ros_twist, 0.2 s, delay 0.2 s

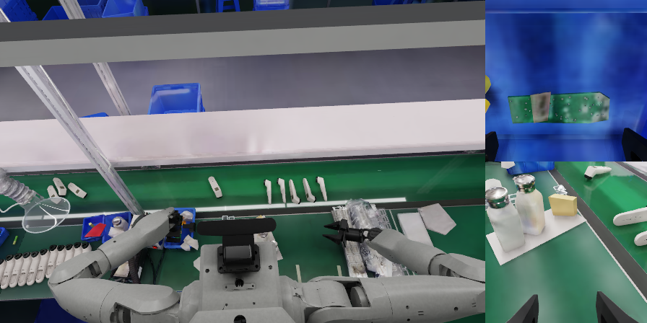R 354 -393 163, 33 87 -37, 94 -35 1, 42. L 435 331 36, 2 12 -99, -100 5 -1, 89. Camera -88 -16 1400, 57 -1 -82, -5 -100 -2

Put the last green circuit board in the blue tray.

right_twist: {linear: {x: 0.000, y: 0.000, z: 0.000}, angular: {x: 0.00, y: 0.00, z: 0.00}}
right_gripper: {position: 0.042}
left_twist: {linear: {x: -0.009, y: 0.003, z: 0.207}, angular: {x: 0.01, y: -0.02, z: 0.01}}
left_gripper: {position: 0.089}
